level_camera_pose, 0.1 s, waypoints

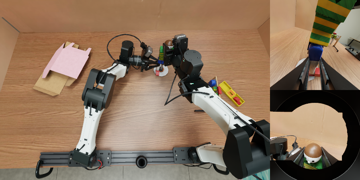R 149 544 417, -27 18 95, 96 0 28, 42. L 121 695 412, 99 9 -8, -5 -29 -96, 25. Camera 784, 0 94 35, 100 0 0
R537636354473518595596500528042 L530674353599509492495471404025

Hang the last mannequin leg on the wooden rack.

R537636354473519594596500527035 L530670348599507486493444417015
